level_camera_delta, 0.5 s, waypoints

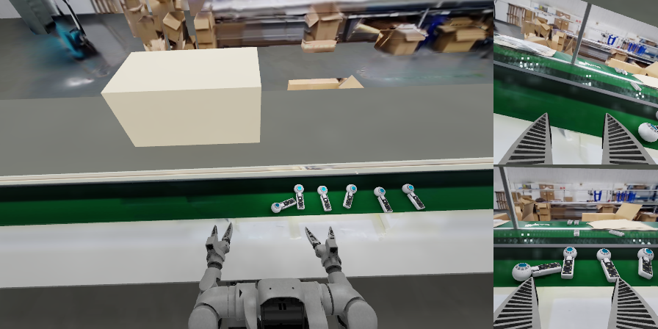R 352 1108 442, 0 36 93, 100 -1 1, 119. L -164 1101 459, 5 37 93, 96 -27 5, 82. Camera 1270, -2 78 63, 100 3 0

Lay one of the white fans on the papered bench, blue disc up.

R568502496500500500500 L667516605490565525502
